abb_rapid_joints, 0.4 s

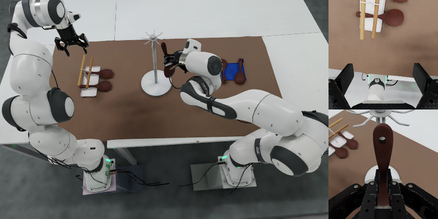R joints 22 -29 20 -143 12 170 -1, 430 -27 364, 64 49 -59, 60 -80 -1, 14. L joints -3 -3 -1 -92 -1 79 -6, 487 443 345, -20 -2 -98, 15 -99 -1, 88. Camera -240 -7 1156, 43 1 -90, -3 -100 -2
T_ROB_R: MoveAbsJ [21.9,-28.5,19.9,-142.6,11.8,170.0,-1.2], vmax, fine, tool0;
T_ROB_R: g_MoveTo 14.5;
T_ROB_L: MoveAbsJ [-2.7,-3.0,-0.7,-92.4,-0.7,78.9,-6.1], vmax, fine, tool0;
T_ROB_L: g_MoveTo 87.8;

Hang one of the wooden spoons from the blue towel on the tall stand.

T_ROB_R: MoveAbsJ [21.4,-26.9,20.4,-141.7,11.2,170.6,-0.9], vmax, fine, tool0;
T_ROB_R: g_MoveTo 0.0;
